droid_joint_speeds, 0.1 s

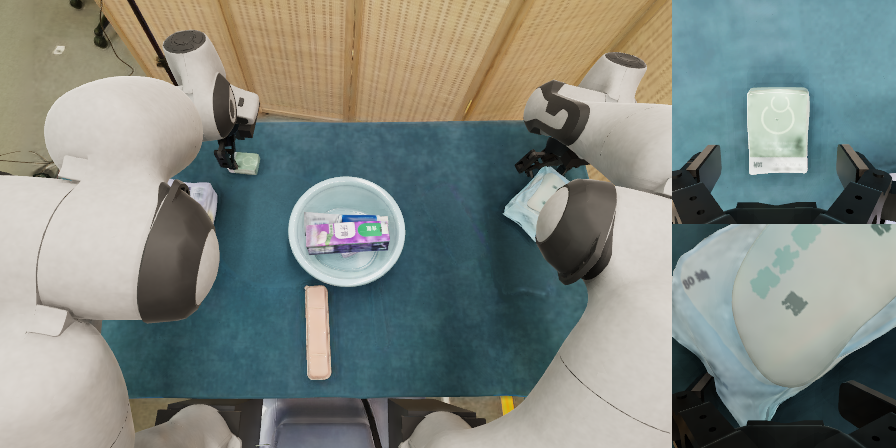R joints -21 52 -4 -79 -2 120 103, 618 -546 14, -20 -1 -98, -16 99 2, 83. L joints -23 35 23 -106 -19 137 60, 642 229 69, 0 -1 -100, -100 8 0, 78. Camera 151 -29 839, 37 1 -93, 3 -100 0

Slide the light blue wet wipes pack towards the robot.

[0.02, -0.35, -0.01, -0.65, -0.04, 0.29, 0.02, 0.03, 0.00, 0.00, 0.00, 0.00, 0.00, 0.00, 0.00, 0.08]
